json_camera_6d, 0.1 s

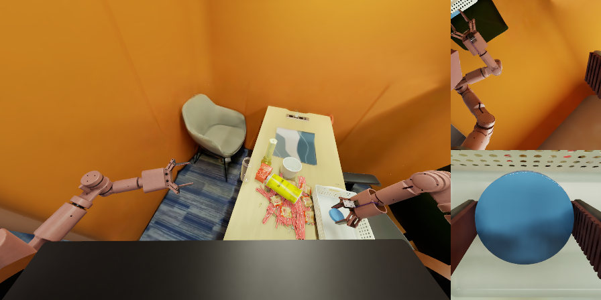R 506 298 657, -20 63 75, 24 -71 66, 61. L -142 97 609, 97 -17 15, -19 -97 14, 81. Base. Camera 795, 0 -69 -73
{"right": {"position": [0.506, 0.298, 0.657], "rotation": [-0.951, -0.309, 0.009, 0.237, -0.711, 0.662], "gripper": 0.061}, "left": {"position": [-0.142, 0.097, 0.609], "rotation": [-0.124, 0.161, 0.979, -0.188, -0.973, 0.136], "gripper": 0.081}, "base": [0.000, 0.000, 0.000]}

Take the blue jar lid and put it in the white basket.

{"right": {"position": [0.509, 0.335, 0.691], "rotation": [-0.952, -0.305, 0.012, 0.236, -0.709, 0.664], "gripper": 0.056}, "left": {"position": [-0.142, 0.097, 0.610], "rotation": [-0.125, 0.162, 0.979, -0.188, -0.973, 0.137], "gripper": 0.081}, "base": [0.000, 0.000, 0.000]}
